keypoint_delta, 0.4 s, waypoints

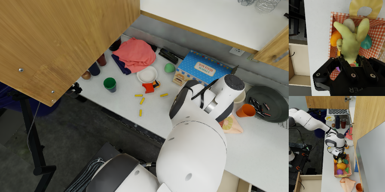R 304 735 218, 0 100 0, 36 0 93, 38. Camera 1053, 0 92 40, 100 0 0

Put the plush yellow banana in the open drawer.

R510446448504501512495501489
